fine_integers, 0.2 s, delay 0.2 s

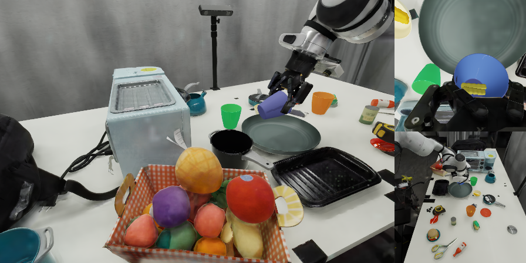R 690 -28 121, 15 40 -91, -92 38 2, 74. Camera 398 512 386, 68 -52 -52, -62 -78 -4
68999,-2769,12066,-15297,23029,3593,7418

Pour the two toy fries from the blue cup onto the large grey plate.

69151,-468,11453,-14077,20940,5022,3414
